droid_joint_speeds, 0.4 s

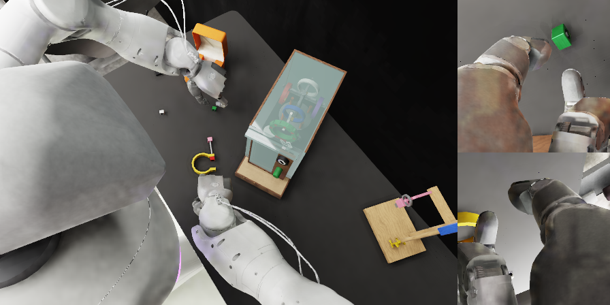R joints 85 -31 -37 108 -101 -12 -27, 268 25 56, -12 22 -97, -87 -49 0, 19, tips -46 -78 193, -43 -103 192, -23 -75 100, -5 -78 94, 15 -85 83. L joints 97 -39 -50 67 -107 -19 18, 480 237 43, 3 4 -100, 73 -68 0, 20, tips -40 82 194, -39 109 193, -17 76 102, 2 79 96, 21 80 84. Camera 180 -208 948, 24 29 -93, 77 -64 0

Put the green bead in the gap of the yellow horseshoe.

[0.00, 0.00, 0.00, 0.00, 0.00, 0.00, 0.00, 0.78, 0.000, 0.000, 0.000, 0.000, 0.000, 0.000, 0.000, 0.000, 0.000, 0.000, 0.000, 0.000, 0.000, 0.000, 0.000, -0.04, 0.05, 0.00, -0.12, -0.03, -0.07, 0.12, 0.76, 0.000, 0.000, 0.000, 0.000, 0.000, 0.000, 0.000, 0.000, 0.000, 0.000, 0.000, 0.000, 0.000, 0.000, 0.000]
